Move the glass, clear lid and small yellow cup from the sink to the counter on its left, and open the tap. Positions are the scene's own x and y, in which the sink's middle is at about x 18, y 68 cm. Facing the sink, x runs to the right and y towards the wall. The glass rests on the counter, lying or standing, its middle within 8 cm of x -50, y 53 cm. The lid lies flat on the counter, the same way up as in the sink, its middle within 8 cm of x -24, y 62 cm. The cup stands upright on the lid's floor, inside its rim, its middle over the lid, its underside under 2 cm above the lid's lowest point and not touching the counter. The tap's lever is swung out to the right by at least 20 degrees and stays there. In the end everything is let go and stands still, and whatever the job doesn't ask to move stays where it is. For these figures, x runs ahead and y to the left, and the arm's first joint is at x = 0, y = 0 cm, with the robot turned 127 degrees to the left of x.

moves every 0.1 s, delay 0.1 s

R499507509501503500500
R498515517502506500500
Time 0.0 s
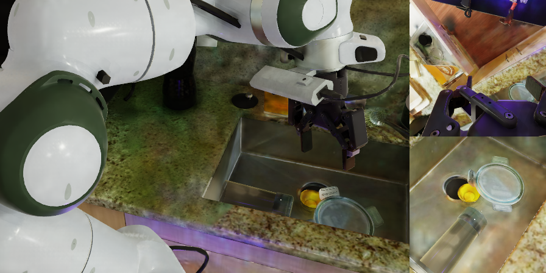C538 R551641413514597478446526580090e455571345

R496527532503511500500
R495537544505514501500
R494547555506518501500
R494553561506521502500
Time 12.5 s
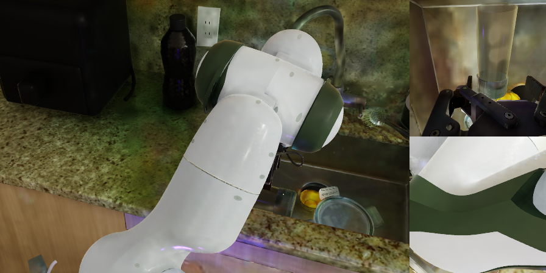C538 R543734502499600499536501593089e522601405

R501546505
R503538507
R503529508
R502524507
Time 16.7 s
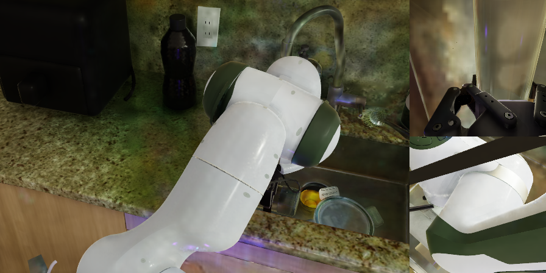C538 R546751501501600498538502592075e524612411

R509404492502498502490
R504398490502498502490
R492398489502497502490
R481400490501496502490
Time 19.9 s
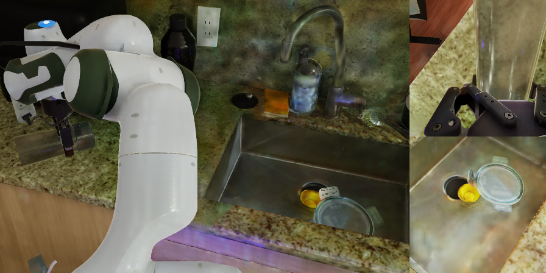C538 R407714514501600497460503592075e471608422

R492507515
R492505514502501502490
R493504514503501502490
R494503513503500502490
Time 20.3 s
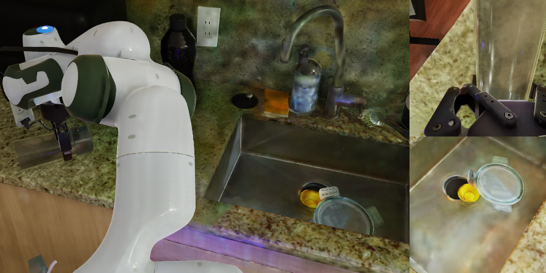C538 R405718515501600497460503592075e469612423

R496502511502500501514
R496502511502500501514
R497502510502500501514
R498502509502500501508
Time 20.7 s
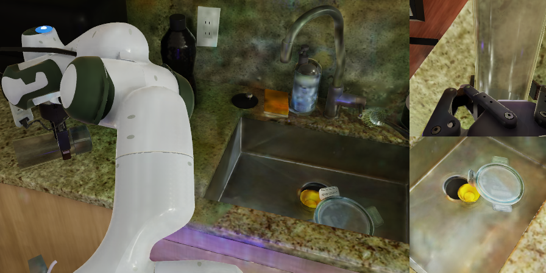C538 R405718516501600498460502592086e469612423

R499502508
R499502508
R499502507
R498501506
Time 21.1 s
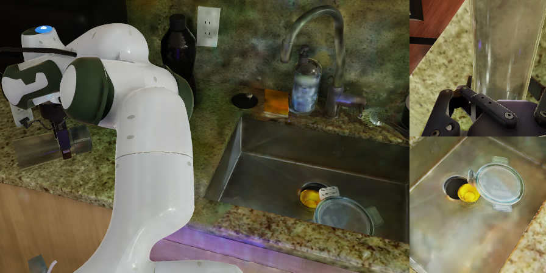C538 R405718517501600498460502592089e469613424

R498501504
R497500502
R497500501
R500499497
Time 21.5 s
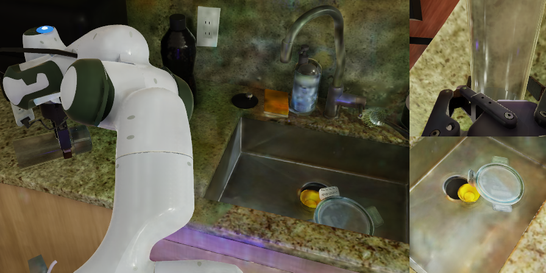C538 R405718518501600499461501592089e469614424

R502498492
R503498492
R504498491
R505497492
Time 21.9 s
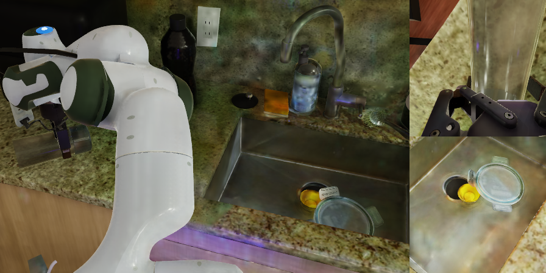C538 R404719518500600500460500592089e468614424

R505497492
R505497492
R505497492
R506496492
R505496493
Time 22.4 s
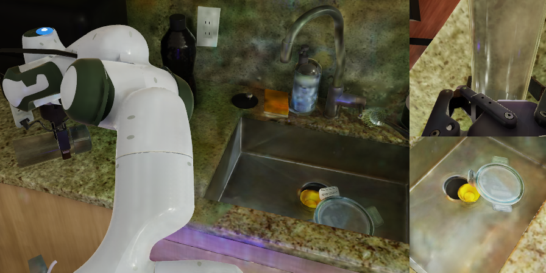C538 R404719518500600500460500592089e469613424

R504497494
R501498496
R500500498
hold
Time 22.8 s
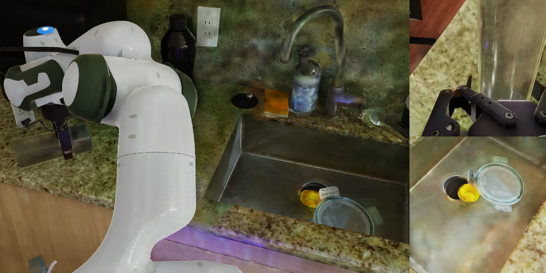C538 R406718516500600500460501592089e470611423

R498501501
R498501501
R498501502
R498501501
R498501501
R499501501
R499501501
R499501501
R499501501
R499501501
R499501501
R499501501
R499501501
R499489501
R499477501
R500456501
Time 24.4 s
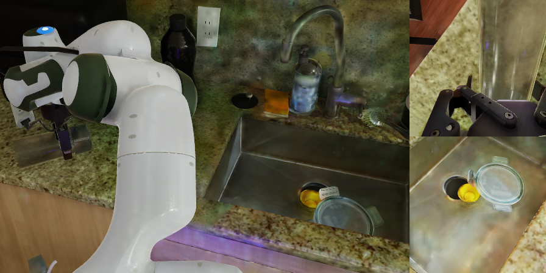C538 R405717517500600500460500592089e470610422

R503439498
R523428491
R541424486498498498500
R566446479498498499500
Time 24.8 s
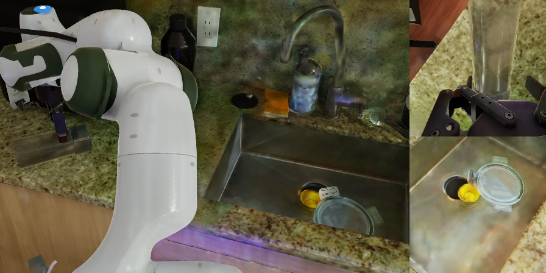C538 R405702519497600501462498593089e472605420

R585470473
R596493466498498500500
R597506465499498501500
R595511464500499501500
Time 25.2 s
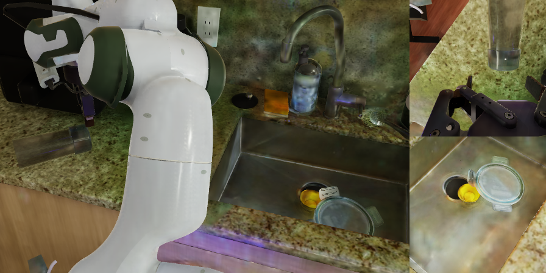C538 R427692516495600500464498593089e482593412

R592511463500499501500
R589508463501498501500
R587506464501498502500
R586504465
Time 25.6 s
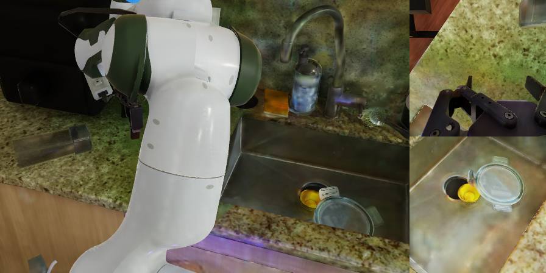C538 R455696510492600500466497594089e493585403

R585504467501498502500
R584504468
R584505470502498502500
R584505471502498502500
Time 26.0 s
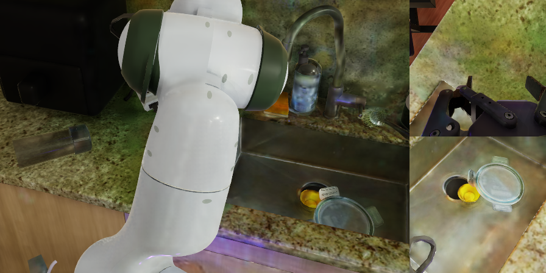C538 R482699503488599500467496594089e500581395

R584505472502498502500
R584505473501498502500
R582505475501498502500
R581507476501498502500
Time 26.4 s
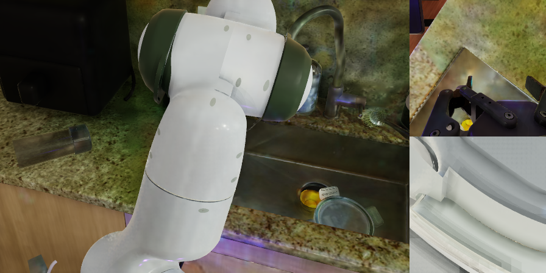C538 R509702496485599502469494595089e506580390

R579509477501498503500
R577516478501498504500
R576522480501498504500
R573531483501498505500
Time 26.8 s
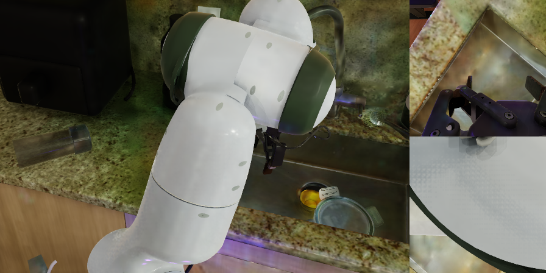C538 R535706488483599503471492595089e513581387

R571539486501498505500
R564548488501497505500
R558554490501497504500
R546554493501497503500
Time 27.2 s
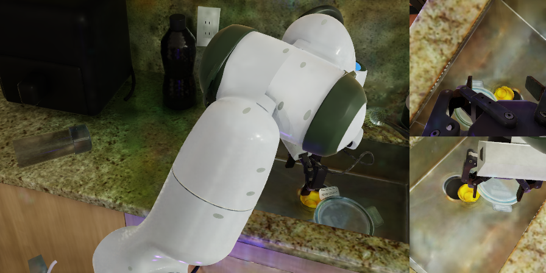C538 R557717480479598504473490596089e524588388

R537551495501496501500
R527541498500495500500
R521533499500495499500
R516524500500495498500
